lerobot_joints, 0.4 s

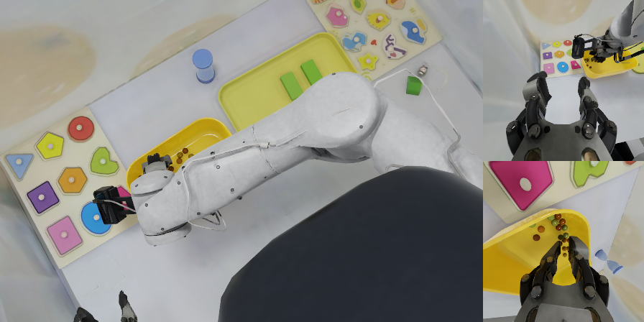R joints -12 -95 -20 -70 -36 17 70, 423 73 42, 42 -5 -91, 87 -25 42, 15. L joints 113 -4 -37 -139 19 48 50, 245 260 185, 92 -17 -34, -18 -98 0, 54. Camera 191 24 1025, 16 -10 -98, -55 -84 0
{"right_j1.pos": -11.8, "right_j2.pos": -95.2, "right_j3.pos": -20.4, "right_j4.pos": -69.7, "right_j5.pos": -35.5, "right_j6.pos": 16.8, "right_j7.pos": 70.2, "right_grip.pos": 12, "left_j1.pos": 112.8, "left_j2.pos": -3.6, "left_j3.pos": -36.8, "left_j4.pos": -138.8, "left_j5.pos": 19.2, "left_j6.pos": 47.7, "left_j7.pos": 50.0, "left_grip.pos": 45}

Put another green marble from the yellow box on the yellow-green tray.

{"right_j1.pos": -12.3, "right_j2.pos": -95.5, "right_j3.pos": -20.6, "right_j4.pos": -69.0, "right_j5.pos": -35.6, "right_j6.pos": 16.5, "right_j7.pos": 69.8, "right_grip.pos": 12, "left_j1.pos": 112.8, "left_j2.pos": -3.6, "left_j3.pos": -36.8, "left_j4.pos": -138.8, "left_j5.pos": 19.2, "left_j6.pos": 47.7, "left_j7.pos": 50.0, "left_grip.pos": 45}
